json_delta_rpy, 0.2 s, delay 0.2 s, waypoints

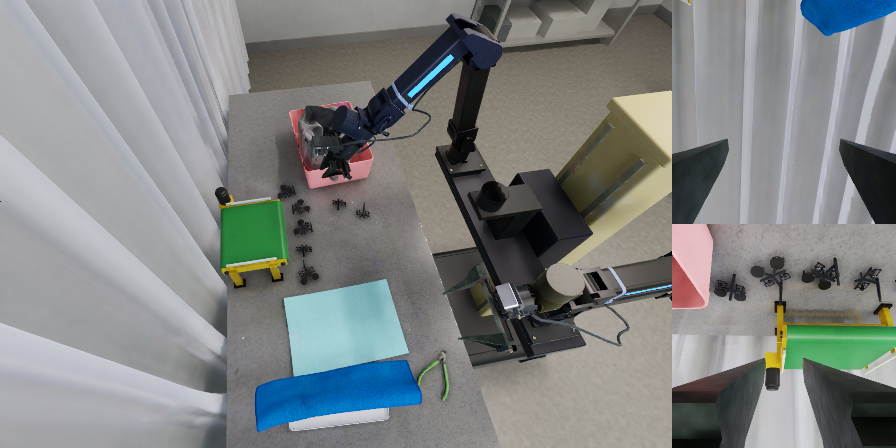R 424 -242 190, 64 2 -77, -3 100 0, 30. L 247 251 290, 99 -1 -10, 0 100 -9, 86. Camera 514 405 934, -10 -53 -84, -98 19 0

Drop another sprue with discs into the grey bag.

{"right": {"position": {"x": 14.4, "y": 45.8, "z": -43.9}, "rotation": {"roll": -0.3, "pitch": 0.1, "yaw": 5.6}, "grip": 0.36}, "left": {"position": {"x": 0.0, "y": -0.1, "z": -0.1}}}
